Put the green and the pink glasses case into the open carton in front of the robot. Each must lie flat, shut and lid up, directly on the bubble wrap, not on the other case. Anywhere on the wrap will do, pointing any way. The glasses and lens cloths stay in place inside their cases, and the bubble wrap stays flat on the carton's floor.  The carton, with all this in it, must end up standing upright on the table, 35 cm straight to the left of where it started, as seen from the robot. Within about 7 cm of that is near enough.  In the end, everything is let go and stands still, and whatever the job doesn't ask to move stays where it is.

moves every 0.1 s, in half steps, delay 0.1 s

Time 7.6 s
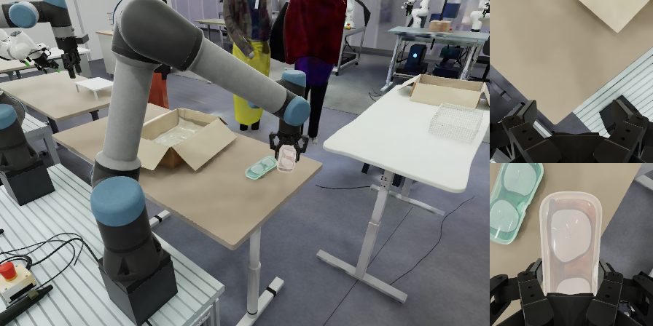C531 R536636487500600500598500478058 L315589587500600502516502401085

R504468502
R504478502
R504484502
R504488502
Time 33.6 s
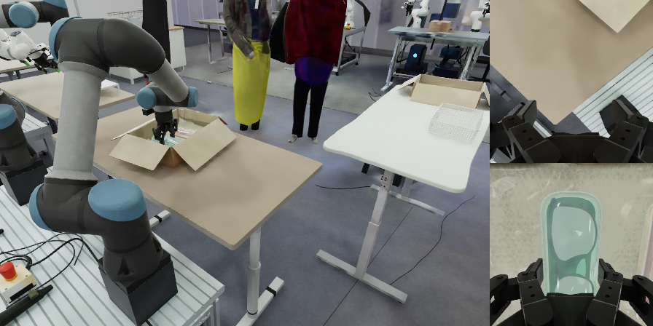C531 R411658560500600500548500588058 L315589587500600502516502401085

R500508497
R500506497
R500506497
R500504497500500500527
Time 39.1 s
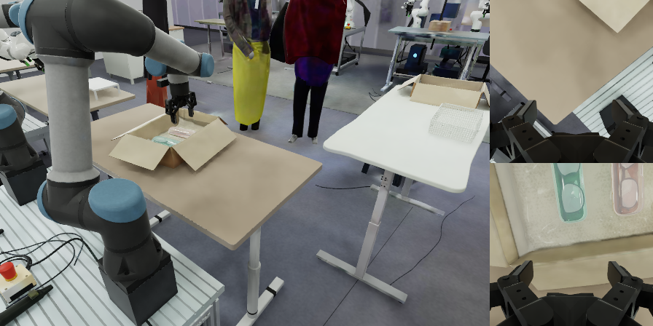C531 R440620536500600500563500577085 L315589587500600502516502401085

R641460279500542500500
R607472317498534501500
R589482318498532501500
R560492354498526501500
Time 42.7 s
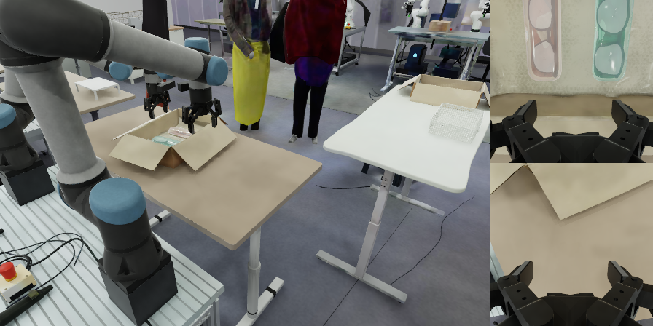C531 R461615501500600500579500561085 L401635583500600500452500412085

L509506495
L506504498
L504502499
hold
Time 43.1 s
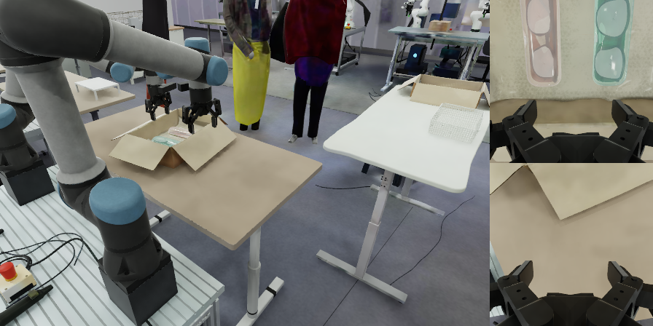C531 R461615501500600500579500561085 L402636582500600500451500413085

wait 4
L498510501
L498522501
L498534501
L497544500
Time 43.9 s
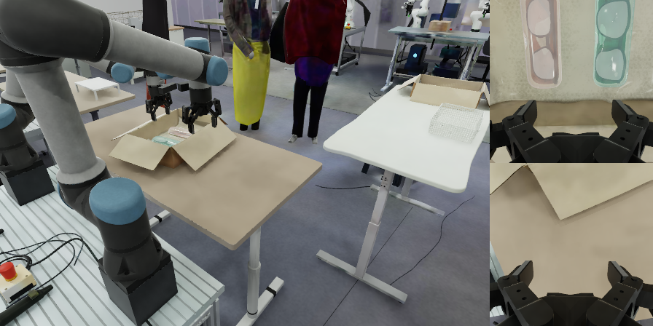C531 R461615501500600500579500561085 L402637582501600500451500413085

L497550500
L497552500
L497546500
L490544503
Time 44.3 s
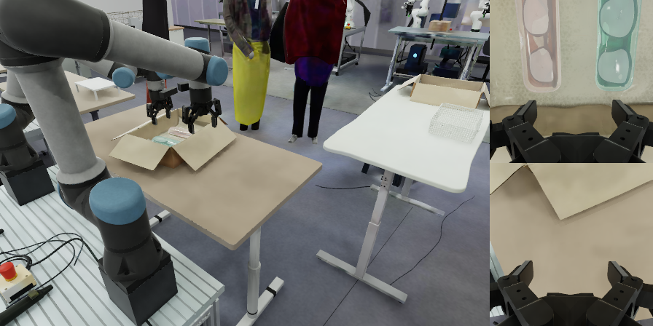C531 R461615501500600500579500561085 L402643582501600500451500413085

L482542507
L481536508
L473530514
L467522516
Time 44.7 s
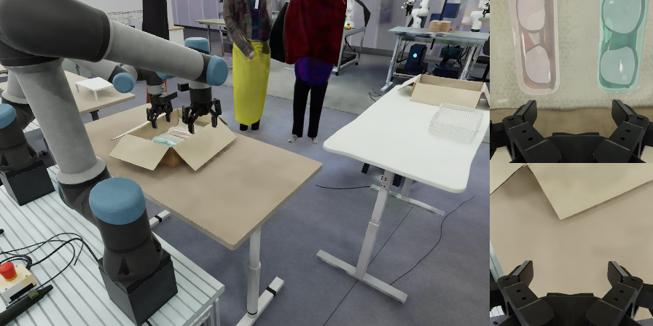C531 R461615501500600500579500561085 L401647583501600500451500413085

L461518521
L464512519
L463506524
L464502529
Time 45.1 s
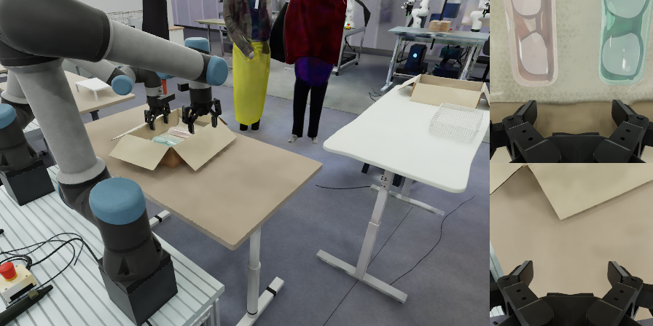C531 R461615501500600500579500561085 L397649585500600500451500413085

L464498532
L462498536
L460498537
L465498533
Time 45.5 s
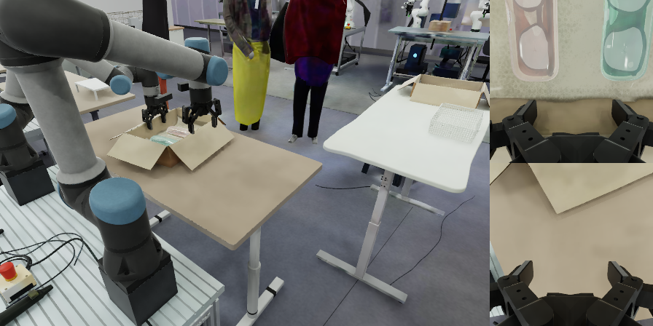C531 R461615501500600500579500561085 L393650588500600499451500413085

L465496533
L464496534
L462496536
L460496537
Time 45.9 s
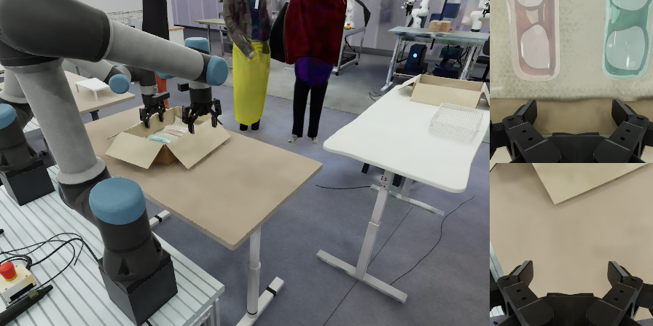C531 R461615501500600500579500561085 L390650592500600499451500413085

L462496539
L465498533
L465498533
L464498534
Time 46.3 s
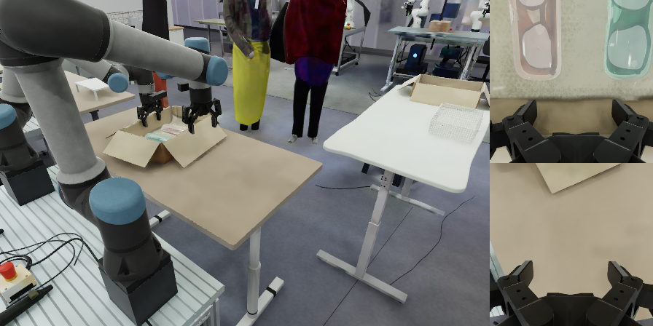C531 R461615501500600500579500561085 L386650596500600499451500413085

L462496536
L460496537
L460496537
L465496533
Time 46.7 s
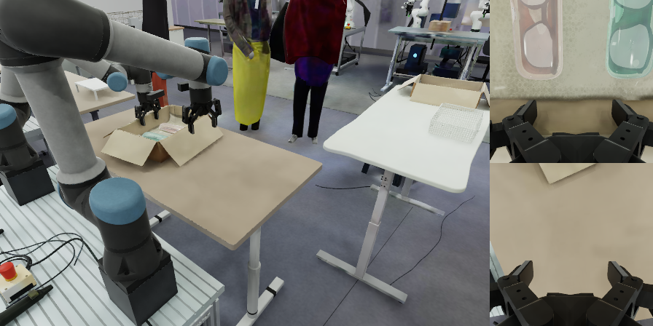C531 R461615501500600500579500561085 L382650600500600499451500413085

L464498534
L464498534
L462498536
L460496537
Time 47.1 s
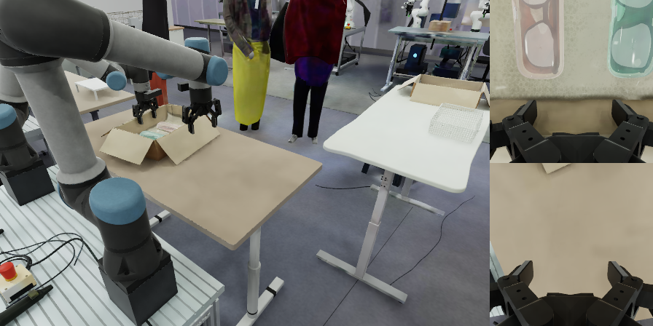C531 R461615501500600500579500561085 L378650604500600499451500413085

L462496539
L465496533
L465496533
L464498534
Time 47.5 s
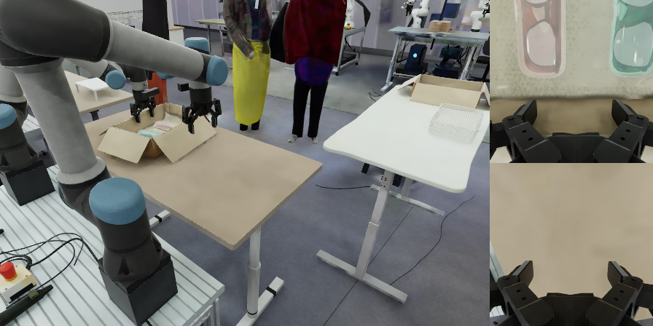C531 R461615501500600500579500561085 L374650608500600499451500413085

L462498536
L460498537
L460498537
L465496533
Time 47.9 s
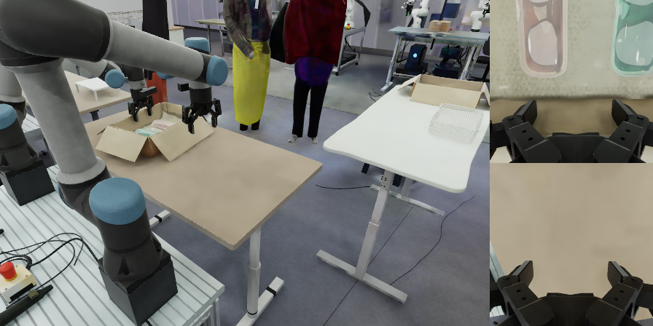C531 R461615501500600500579500561085 L370650612500600499451499413085

L464496534
L464496534
L462496536
L460498537
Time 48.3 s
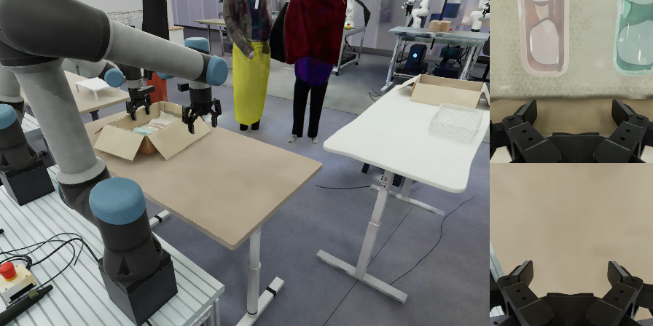C531 R461615501500600500579500561085 L367650616500600499451500413085

L460498537
L464498532
L462498533
L462496533
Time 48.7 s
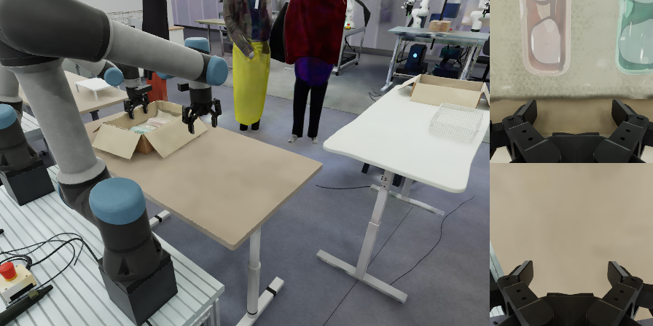C531 R461615501500600500579500561085 L363650620500600499451500413085

L462496536
L460496537
L460496537
L465496533
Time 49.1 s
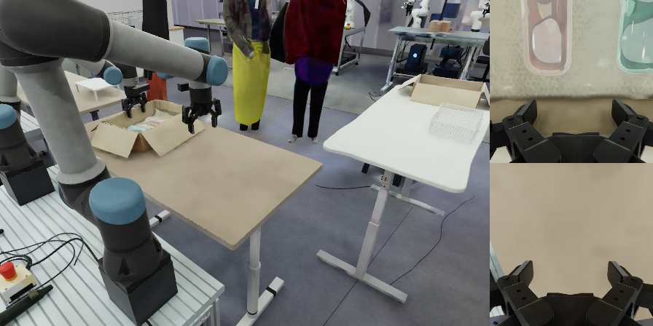C531 R461615501500600500579500561085 L359650624500600499451500413085

L465496533
L465496533
L464498534
L462498536
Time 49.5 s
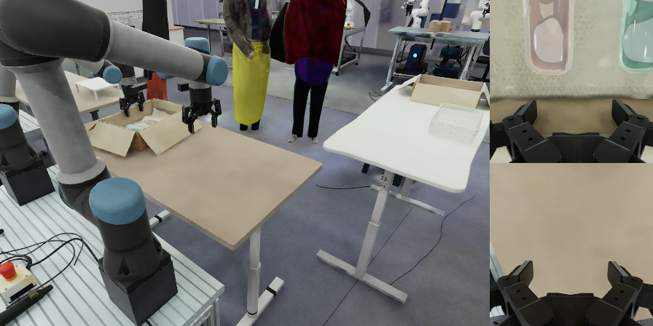C531 R461615501500600500579500561085 L355649627500600499451500413085

L460498537
L465498533
L464500534
L464500534
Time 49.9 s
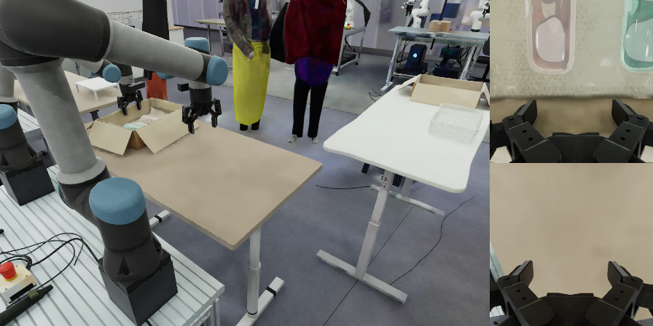C531 R461615501500600500579500561085 L351649631501600500451500413085

L462500536
L462500536
L460502537
L465502533
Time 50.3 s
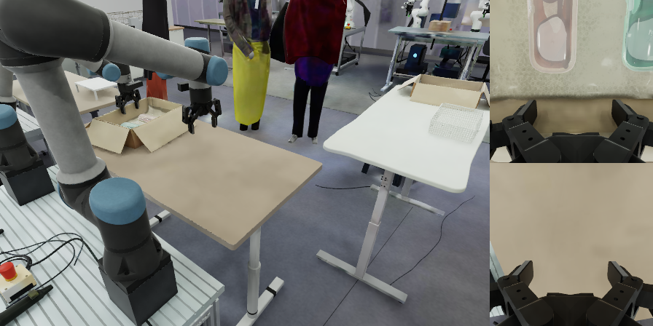C531 R461615501500600500579500561085 L347649635501600500451500413085

L465502533
L464502534
L464500534
L464500534
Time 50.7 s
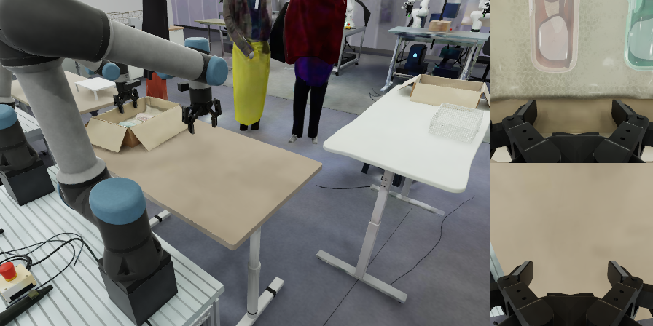C531 R461615501500600500579500561085 L344649639501600500451500413085

L464500532
L467502529
L472502525
L475502523
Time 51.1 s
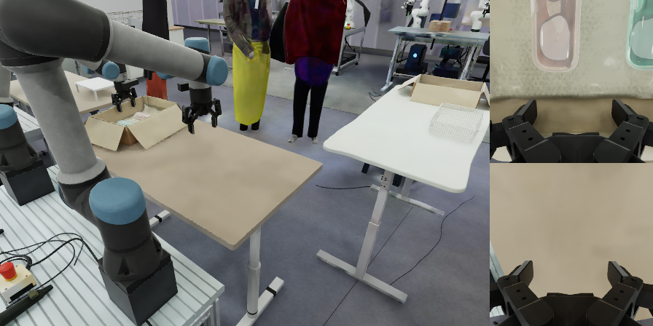C531 R461615501500600500579500561085 L340649643501600500451500413085

L476502522
L477500519
L478500518
L478500518
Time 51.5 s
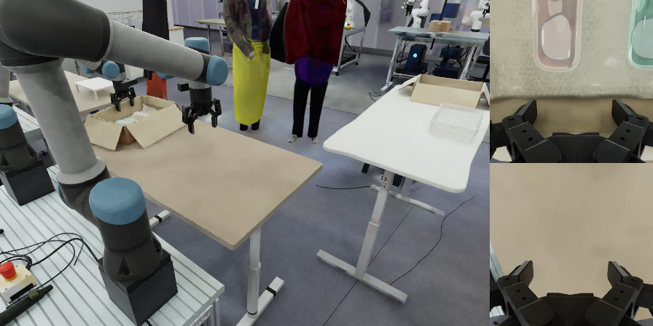C531 R461615501500600500579500561085 L338649645501600500451500413085

L480502516
L481502515
L483502514
L484502513
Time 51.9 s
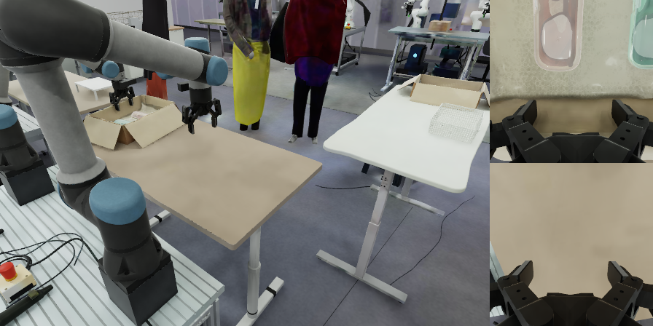C531 R461615501500600500579500561085 L336649647501600500451500413085

L486502511
L486502508
L486502508
L488500507
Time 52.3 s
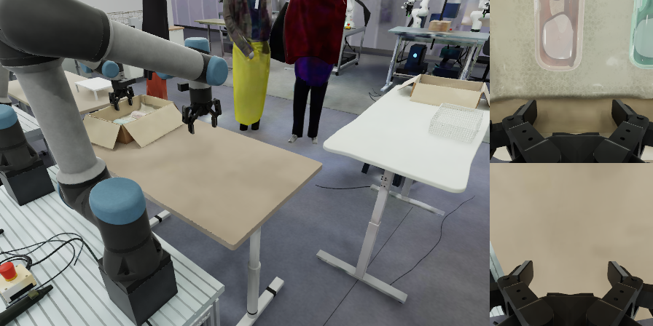C531 R461615501500600500579500561085 L335649648501600500451500413085

L488500507
L488500507
L489502509
L489502509
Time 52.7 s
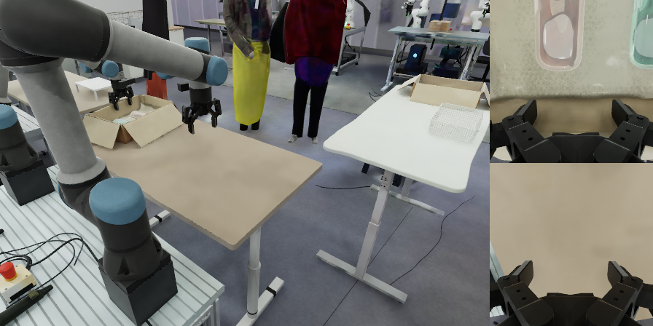C531 R461615501500600500579500561085 L334649649501600500451500413085

L489502509
L489502506
L489502506
L489502506
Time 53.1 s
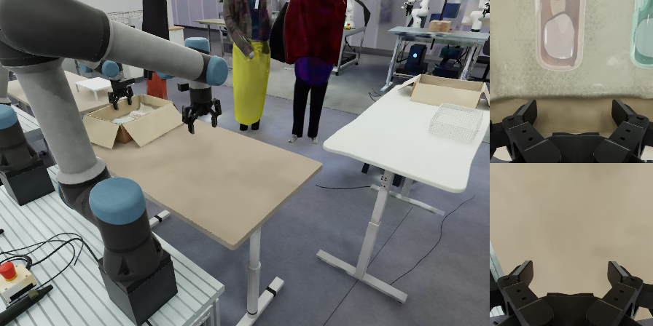C531 R461615501500600500579500561085 L334649649501600500451500413085

L489502506
L491500505
L493500503
L493500503
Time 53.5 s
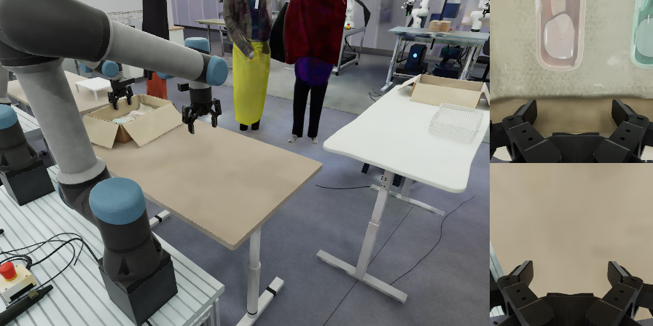C531 R461615501500600500579500561085 L333649650501600500451500413085

L494502502
L494502502
L496502501
L496502501
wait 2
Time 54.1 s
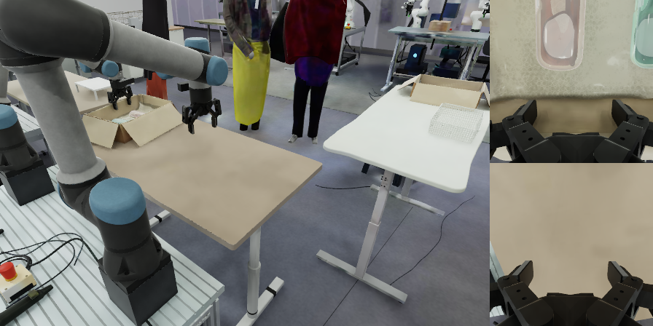C531 R461615501500600500579500561085 L332649650500600500451500413085

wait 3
L503488497
L506476495
L509464495
L513454494
L515448496
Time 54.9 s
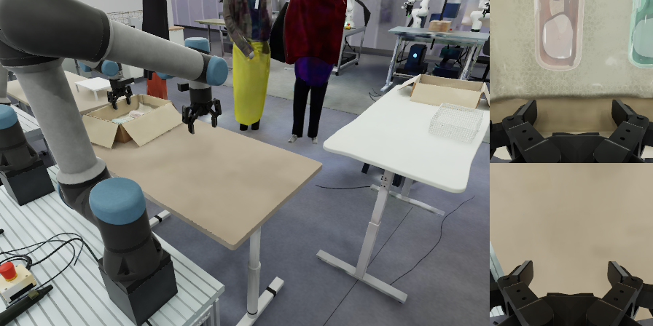C531 R461615501500600500579500561085 L332647650500600499451499413085

L515456496
L513454497
L510452497
L510448497
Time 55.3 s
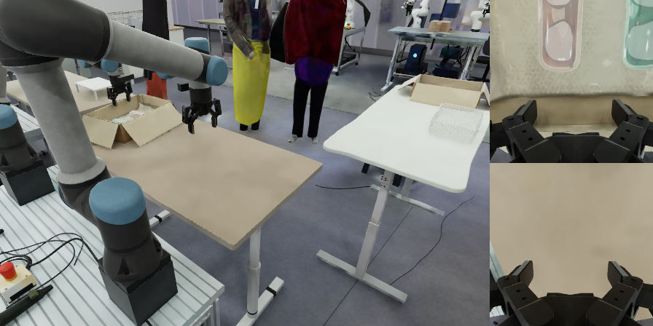C531 R461615501500600500579500561085 L333643649500600499451499413085

L510444497
L510442497
L510440497
L509440498
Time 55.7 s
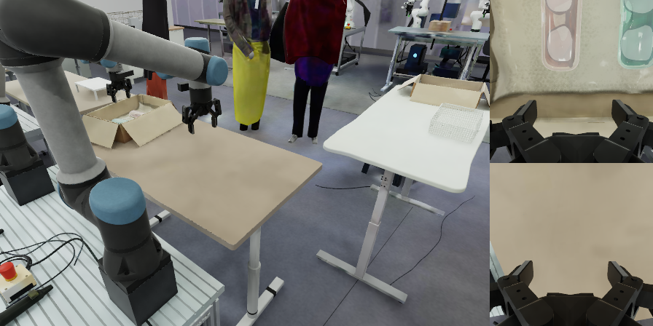C531 R461615501500600500579500561085 L334637649500600499451499413085

L509446498
L507458499
L507470499
L507480499
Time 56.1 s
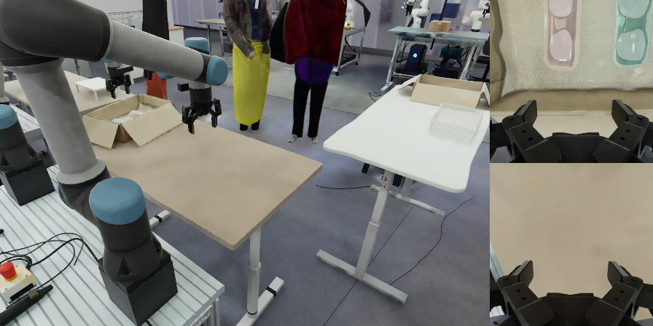C531 R461615501500600500579500561085 L334632649500600499451499413085

L507486499
L506490501
L506494501
L503496500
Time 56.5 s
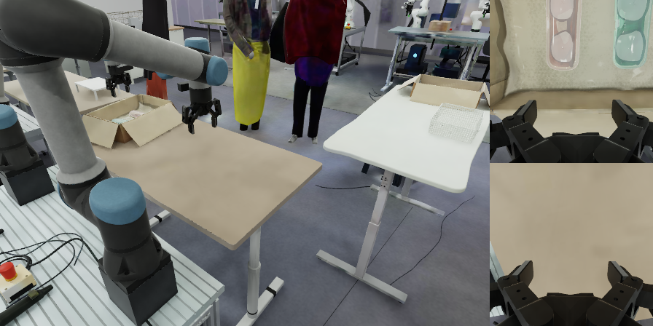C531 R461615501500600500579500561085 L335631649500600499451500413085

hold
hold
hold
hold
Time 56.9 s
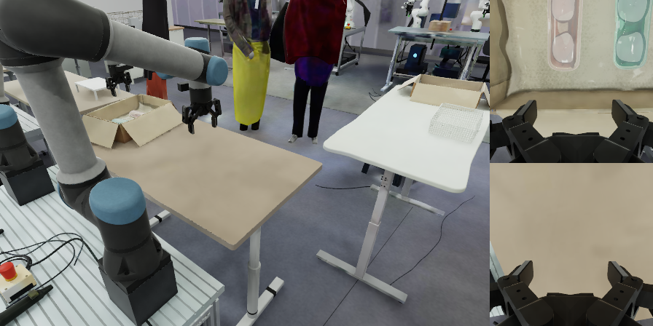C531 R461615501500600500579500561085 L335630649500600500451500413085

hold
hold
hold
hold
